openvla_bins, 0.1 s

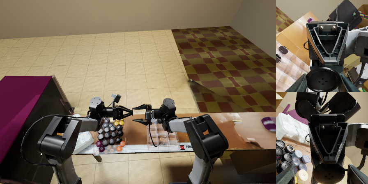R -17 122 730, -100 3 -2, -3 -100 -4, 60. L -41 112 738, 100 0 2, 2 5 -100, 35. Camera 815, 1 -65 -76

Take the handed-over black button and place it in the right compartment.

128 128 128 128 128 128 157 128 128 128 129 128 128 83
